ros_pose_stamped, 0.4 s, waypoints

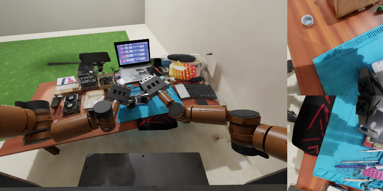R 695 -28 60, 3 1 -100, -99 15 -3, 89, tips -94 -64 157, -131 -157 152, -107 -178 151, -37 -90 43, -19 -109 35. L 673 118 21, 3 0 -100, 88 47 3, 88, tips -94 66 155, -131 159 151, -106 177 150, -37 90 42, -18 109 35. Base. Camera 95 -1 711, 68 0 -73, -1 -100 0
right_pose: {position: {x: 0.6951, y: -0.0283, z: 0.0603}, orientation: {x: -0.650, y: 0.759, z: -0.007, w: 0.015}}
right_gripper: {position: 0.0890}
right_thumb: {thumb_x: -0.0939, thumb_y: -0.0642, thumb_z: 0.1568}
right_index: {index_x: -0.1309, index_y: -0.1573, index_z: 0.1519}
right_middle: {middle_x: -0.1069, middle_y: -0.1780, middle_z: 0.1505}
right_ring: {ring_x: -0.0370, ring_y: -0.0903, ring_z: 0.0432}
right_little: {little_x: -0.0187, little_y: -0.1089, little_z: 0.0350}
left_pose: {position: {x: 0.6733, y: 0.1176, z: 0.0213}, orientation: {x: 0.516, y: 0.856, z: 0.008, w: 0.013}}
left_gripper: {position: 0.0882}
left_thumb: {thumb_x: -0.0941, thumb_y: 0.0664, thumb_z: 0.1551}
left_index: {index_x: -0.1314, index_y: 0.1588, index_z: 0.1514}
left_middle: {middle_x: -0.1056, middle_y: 0.1773, middle_z: 0.1498}
left_ring: {ring_x: -0.0369, ring_y: 0.0905, ring_z: 0.0423}
left_little: {little_x: -0.0181, little_y: 0.1087, little_z: 0.0350}
base: {forward: 0.0000, left: 0.0000, turn_left: 0.000}

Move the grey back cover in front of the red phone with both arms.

right_pose: {position: {x: 0.6941, y: -0.0291, z: 0.0606}, orientation: {x: -0.654, y: 0.756, z: -0.007, w: 0.022}}
right_gripper: {position: 0.0885}
right_thumb: {thumb_x: -0.0938, thumb_y: -0.0640, thumb_z: 0.1569}
right_index: {index_x: -0.1306, index_y: -0.1570, index_z: 0.1520}
right_middle: {middle_x: -0.1064, middle_y: -0.1774, middle_z: 0.1507}
right_ring: {ring_x: -0.0376, ring_y: -0.0907, ring_z: 0.0424}
right_little: {little_x: -0.0190, little_y: -0.1090, little_z: 0.0345}
left_pose: {position: {x: 0.6732, y: 0.1156, z: 0.0193}, orientation: {x: 0.517, y: 0.856, z: 0.008, w: 0.013}}
left_gripper: {position: 0.0872}
left_thumb: {thumb_x: -0.0939, thumb_y: 0.0665, thumb_z: 0.1551}
left_index: {index_x: -0.1313, index_y: 0.1587, index_z: 0.1515}
left_middle: {middle_x: -0.1055, middle_y: 0.1772, middle_z: 0.1499}
left_ring: {ring_x: -0.0374, ring_y: 0.0909, ring_z: 0.0416}
left_little: {little_x: -0.0186, little_y: 0.1091, little_z: 0.0343}
base: {forward: -0.0001, left: 0.0002, turn_left: 0.001}
